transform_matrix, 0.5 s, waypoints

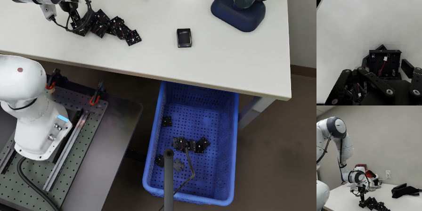R 429 72 24, -1 0 -100, 68 73 -1, 78. Camera -152 -481 831, 37 12 -92, 30 -95 0
matrix: -0.731 0.682 -0.009 0.429 0.682 0.731 -0.003 0.072 0.004 -0.008 -1.000 0.024; gripper: 0.078

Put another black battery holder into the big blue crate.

matrix: -0.731 0.682 -0.008 0.429 0.682 0.731 -0.003 0.072 0.004 -0.008 -1.000 0.024; gripper: 0.024
